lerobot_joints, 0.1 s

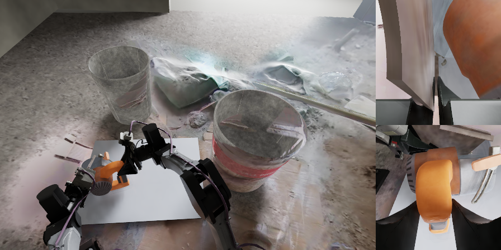R joints 38 124 87 8 -70 -13, 298 205 133, -34 92 -17, 92 29 -26, 40. L joints 38 45 15 -3 23 45, 235 359 79, 85 17 -50, -8 -89 -45, 3. Camera -45 -58 849, 63 0 -77, 4 -100 3
{"right_j1.pos": 38.4, "right_j2.pos": 124.0, "right_j3.pos": 87.0, "right_j4.pos": 7.5, "right_j5.pos": -69.6, "right_j6.pos": -12.5, "right_grip.pos": 46, "left_j1.pos": 38.0, "left_j2.pos": 45.1, "left_j3.pos": 15.1, "left_j4.pos": -2.6, "left_j5.pos": 22.8, "left_j6.pos": 44.9, "left_grip.pos": 4}

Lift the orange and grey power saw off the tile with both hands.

{"right_j1.pos": 38.3, "right_j2.pos": 121.2, "right_j3.pos": 89.1, "right_j4.pos": 5.7, "right_j5.pos": -72.1, "right_j6.pos": -14.9, "right_grip.pos": 0, "left_j1.pos": 37.9, "left_j2.pos": 42.8, "left_j3.pos": 18.7, "left_j4.pos": -4.4, "left_j5.pos": 23.7, "left_j6.pos": 45.5, "left_grip.pos": 0}
